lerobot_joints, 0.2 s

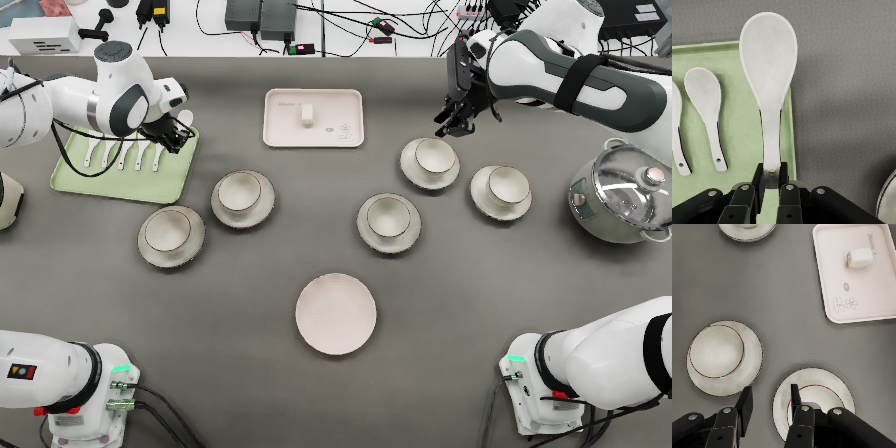R joints 25 -5 -7 -126 26 128 -80, 499 -273 295, 3 38 -92, 100 -8 0, 36. L joints -7 21 -5 -121 5 143 -4, 574 402 96, 3 2 -100, -20 -98 -2, 16. Camera -52 2 1039, 39 -4 -92, -3 -100 3
{"right_j1.pos": 25.1, "right_j2.pos": -4.7, "right_j3.pos": -6.9, "right_j4.pos": -126.1, "right_j5.pos": 25.5, "right_j6.pos": 127.7, "right_j7.pos": -80.3, "right_grip.pos": 40, "left_j1.pos": -7.1, "left_j2.pos": 20.6, "left_j3.pos": -5.3, "left_j4.pos": -120.7, "left_j5.pos": 5.3, "left_j6.pos": 142.5, "left_j7.pos": -4.5, "left_grip.pos": 17}

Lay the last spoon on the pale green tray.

{"right_j1.pos": 25.1, "right_j2.pos": -4.7, "right_j3.pos": -6.9, "right_j4.pos": -126.1, "right_j5.pos": 25.5, "right_j6.pos": 127.7, "right_j7.pos": -80.3, "right_grip.pos": 41, "left_j1.pos": -5.1, "left_j2.pos": 25.5, "left_j3.pos": -3.9, "left_j4.pos": -121.4, "left_j5.pos": 3.1, "left_j6.pos": 146.0, "left_j7.pos": -7.1, "left_grip.pos": 0}
